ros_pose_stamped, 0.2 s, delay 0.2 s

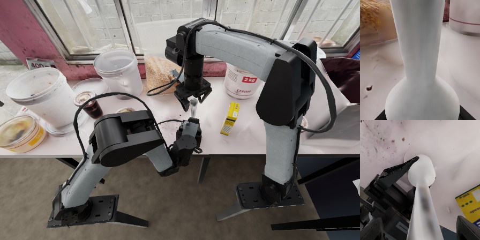R 294 -84 173, -3 -1 -100, 50 -87 0, 68. L 296 -90 37, 93 -34 -15, -35 -94 0, 47. Camera -87 -20 584, 60 -2 -80, -8 -100 -3
right_pose: {position: {x: 0.2939, y: -0.0837, z: 0.1727}, orientation: {x: 0.966, y: 0.256, z: -0.017, w: 0.003}}
right_gripper: {position: 0.0684}
left_pose: {position: {x: 0.2959, y: -0.0896, z: 0.0370}, orientation: {x: 0.744, y: -0.136, z: 0.644, w: 0.114}}
left_gripper: {position: 0.0470}

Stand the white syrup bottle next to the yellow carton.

right_pose: {position: {x: 0.2957, y: -0.0855, z: 0.2060}, orientation: {x: 0.962, y: 0.270, z: 0.032, w: -0.011}}
right_gripper: {position: 0.0741}
left_pose: {position: {x: 0.2959, y: -0.0897, z: 0.0369}, orientation: {x: 0.744, y: -0.136, z: 0.644, w: 0.115}}
left_gripper: {position: 0.0025}
